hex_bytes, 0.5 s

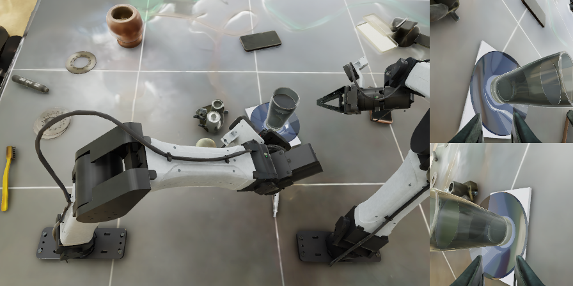R 324 607 443, -81 52 26, 58 72 37, 25. L 146 599 329, 10 54 83, 58 -72 39, 25. Camera 720, 4 89 46, 100 -4 0

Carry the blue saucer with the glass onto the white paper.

7FD7FA7FB800800800BAF803801804800800800BD5
